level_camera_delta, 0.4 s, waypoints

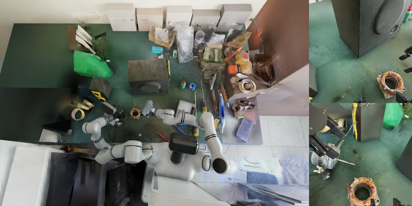R -97 1309 334, -54 79 31, 49 0 87, 41. L -250 1250 304, 33 82 47, 83 -1 -55, 64. Camera 1403, -1 96 28, 100 1 0

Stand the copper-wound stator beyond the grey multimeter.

R488498497500498500499
